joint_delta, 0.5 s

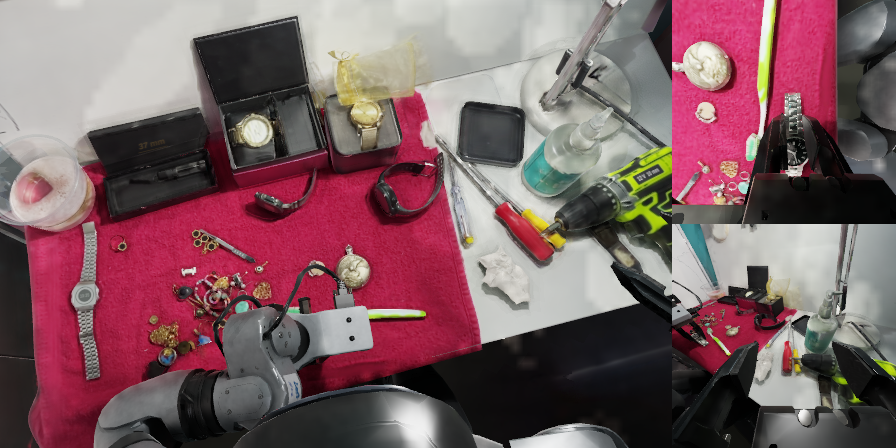R joints 20 -38 -61 1 33 21 85, 169 -344 164, 83 49 -28, 49 -87 -7, 80. L joints -42 32 -69 -43 52 91 -91, 153 16 18, -3 -35 -94, -100 6 1, 18. Camera 104 9 699, 28 -6 -96, -21 -98 0

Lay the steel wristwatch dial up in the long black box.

L477540549436449514494486
